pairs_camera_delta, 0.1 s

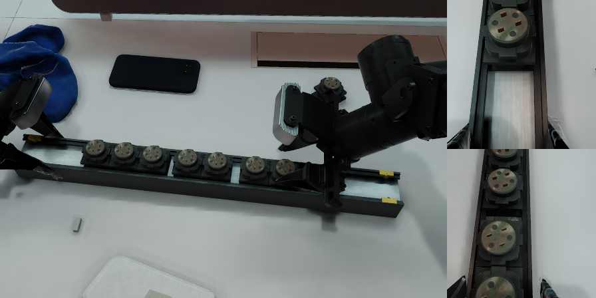R 86 20 638, -70 33 64, 13 -81 57, 55. L -256 3 680, 70 49 51, -13 80 -59, 54. Camera 593, 0 -58 -81

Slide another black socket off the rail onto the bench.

R: position x=-2 y=+4 z=+1 rotation rx=-1.2 ry=-0.5 rz=+0.3 grip=+1 | L: position x=+0 y=+0 z=+0 rotation rx=+0.0 ry=+0.0 rz=-0.1 grip=-41
